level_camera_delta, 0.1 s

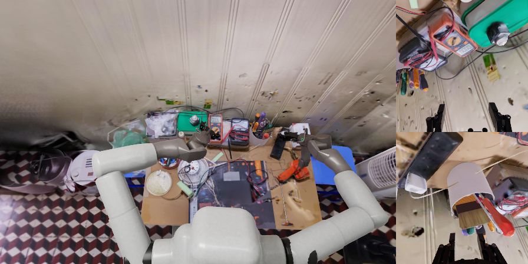R 445 1138 523, -33 76 56, -94 -18 -30, 35. L 56 1020 502, 25 72 65, -79 -24 56, 69. Camera 1361, -1 90 43, 100 1 0

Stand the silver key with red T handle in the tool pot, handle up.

R516519435492507496497 L500500500500500500501
